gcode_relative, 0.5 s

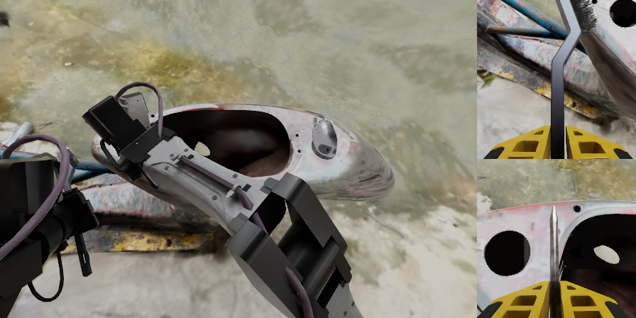R 455 164 649, 67 20 -71, 30 -95 1, 6. L 276 261 706, 54 24 -80, 39 -92 -1, 9. Camera 108 -7 1168, 47 -7 -88, -7 -100 4

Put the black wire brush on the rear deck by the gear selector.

T1 G91 G1 X-0.4 Y0.6 Z0.3 A0.1 B0.1 C0.0 S0.0
T2 G91 G1 X0.0 Y0.0 Z0.0 A0.0 B-0.1 C-0.1 S0.0
